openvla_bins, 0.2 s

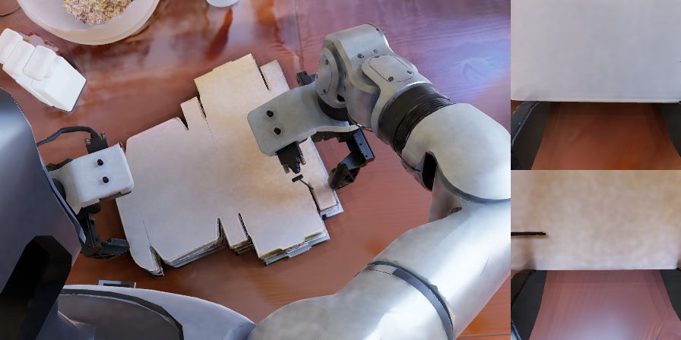R 75 -23 759, -9 44 90, -32 -86 39, 82. L -161 52 793, 50 18 85, 33 86 -38, 81. Camera 721, -23 -32 -92

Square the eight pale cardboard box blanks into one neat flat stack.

128 128 127 128 127 128 255 128 128 128 128 128 128 255
